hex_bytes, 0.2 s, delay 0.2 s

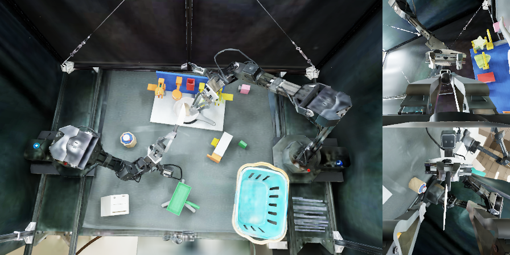R 7 825 324, -75 33 -57, 1 -86 -51, 61. L -60 866 247, 76 -30 58, -1 88 47, 12. Camera 1043, 1 95 30, 100 -1 0

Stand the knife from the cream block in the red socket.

8068068048008008000008067FE7FB800800800FFF
